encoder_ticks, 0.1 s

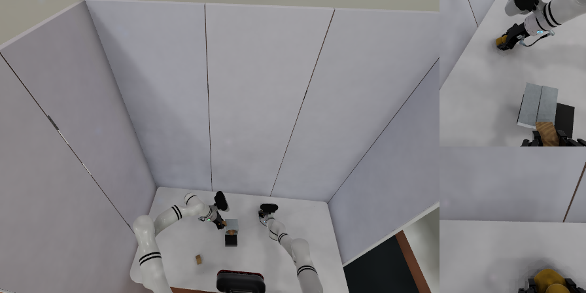R joints 57 108 -156 -23 36 17 68, 573 -222 18, 67 -3 -74, -4 -100 0, 40. L joints -72 -73 139 74 79 61 204, 409 52 225, 13 -37 -92, -96 -28 -2, 24. Camera -70 64 1353, 67 0 -74, 1 -100 1
2699,3276,275,1788,2459,2238,2823,40,1226,1212,3635,2889,2941,2739,4369,24

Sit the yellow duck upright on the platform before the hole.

2692,3230,281,1691,2411,2287,2873,0,1153,1118,3604,2667,2887,2826,4572,0
